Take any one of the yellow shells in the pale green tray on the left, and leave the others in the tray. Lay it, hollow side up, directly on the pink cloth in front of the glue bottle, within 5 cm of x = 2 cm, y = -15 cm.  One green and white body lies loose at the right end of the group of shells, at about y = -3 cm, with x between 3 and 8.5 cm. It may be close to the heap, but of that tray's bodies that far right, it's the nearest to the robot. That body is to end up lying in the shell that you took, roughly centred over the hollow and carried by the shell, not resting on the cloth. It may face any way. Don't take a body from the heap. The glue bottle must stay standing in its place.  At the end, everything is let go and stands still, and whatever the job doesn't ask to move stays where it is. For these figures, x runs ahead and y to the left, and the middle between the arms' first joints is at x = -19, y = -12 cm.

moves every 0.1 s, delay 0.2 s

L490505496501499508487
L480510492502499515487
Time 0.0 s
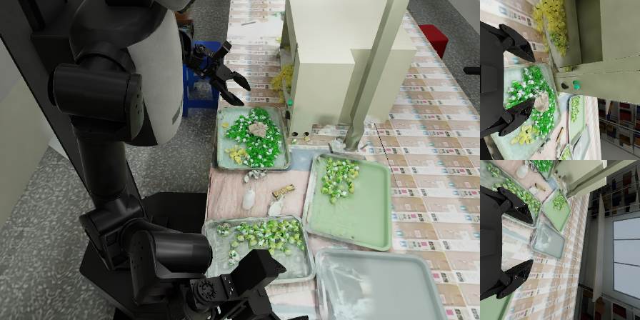C548 R532670314576558529536501407092e431663352 L509703510579557478474500403093e380636501

L478508487503501516476e500487528
L477509487503503517482e505489534
L476510486504506517476
L479508488504507515483
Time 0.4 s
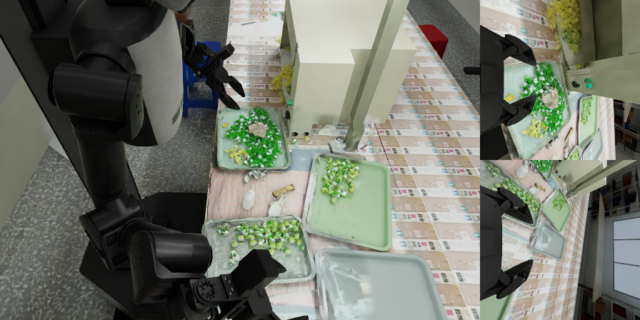C548 R532670314576558529536501407092e431663352 L499709507563576481475496403071e381634507

L482507488504508514476
L484506489505509513483
L492502492504507507489
L494502493504507505483
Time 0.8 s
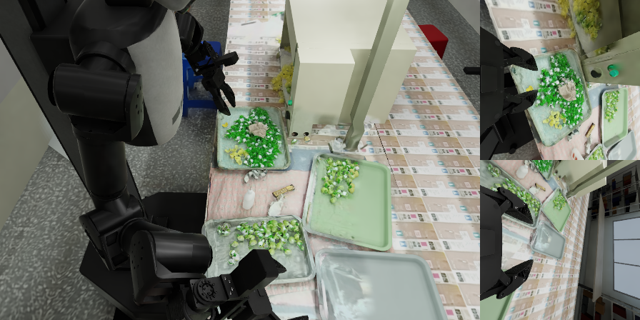C548 R532670314576558529536501407092e431663352 L489714503542589481467496406045e387634517

L489505494504507507486
L491504493504507506490
L496502495503505504500
L497501496502504503500e513499514
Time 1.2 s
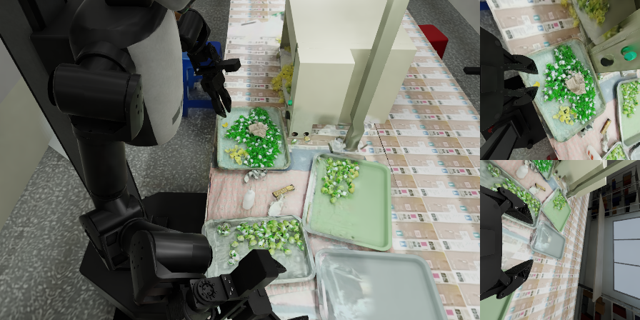C548 R532670314576558529536501407092e431663352 L485715501532593483459498409029e393635524

L496501496503505503500e512498514
L495502500504505503500
L496502496503505503500
L495502497503505503500
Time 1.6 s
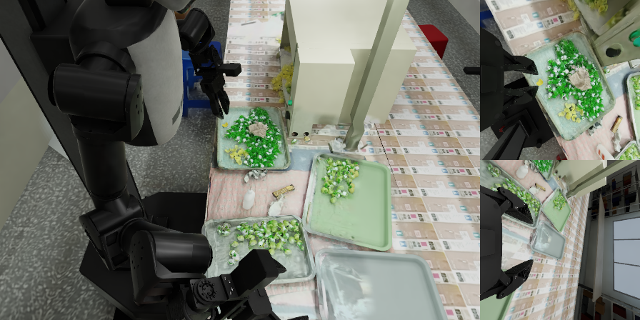C548 R532670314576558529536501407092e431663352 L483716500526595485454499411029e398636529

L497501497502504502500
L499501498
hold
hold
